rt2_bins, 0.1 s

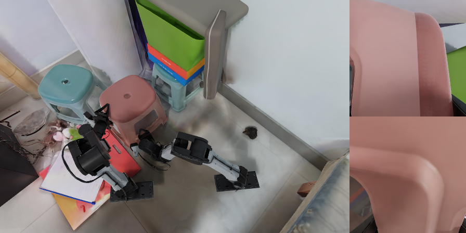R 314 207 82, 81 41 -42, 35 23 91, 58. L 395 355 255, 95 -32 -5, 4 -4 100, 65. Camera -105 41 1089, 45 -3 -89, -9 -100 -2

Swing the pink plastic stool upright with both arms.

0 128 128 128 128 127 128 209 128 128 128 128 128 128 192
